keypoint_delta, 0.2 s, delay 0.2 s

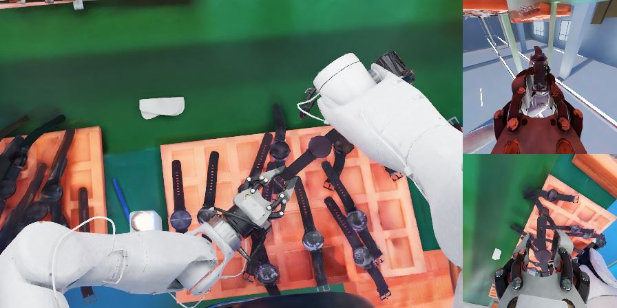R 232 1073 334, 22 97 14, 56 -1 -83, 43. L 107 1097 231, 73 2 68, -68 -1 73, 20. Camera 1280, 0 97 24, 100 0 0

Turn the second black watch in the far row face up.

R504516503503501496498501504 L500500500513500485486500515
